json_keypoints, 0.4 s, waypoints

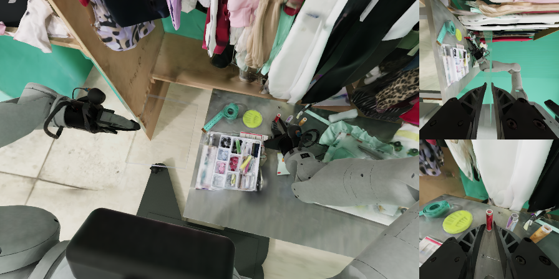R 476 -187 18, 81 33 -48, 38 -93 1, 22. L 291 194 201, 3 -100 -7, 0 -7 100, 14. Camera 105 -40 767, 32 7 -94, 23 -97 0
{"right": {"points": [378.7, -226.4, 75.7, 468.5, -167.8, 17.9, 484.3, -206.9, 18.2]}, "left": {"points": [286.9, 313.3, 209.1, 290.7, 192.4, 218.0, 290.7, 194.8, 183.7]}}

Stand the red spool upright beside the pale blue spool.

{"right": {"points": [351.4, -238.0, 107.1, 441.2, -179.3, 49.3, 457.1, -218.6, 49.7]}, "left": {"points": [286.8, 313.1, 209.1, 290.6, 192.7, 210.7, 290.5, 194.1, 190.8]}}
